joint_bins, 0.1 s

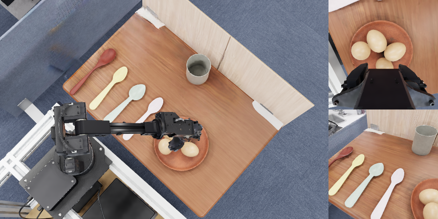R joints -41 7 24 3 60 -118, 226 -191 85, 1 -1 -100, 97 -24 1, 50. Camera 51 -298 1210, 17 18 -97, 67 -74 -2

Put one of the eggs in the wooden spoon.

126 131 127 128 128 120 255
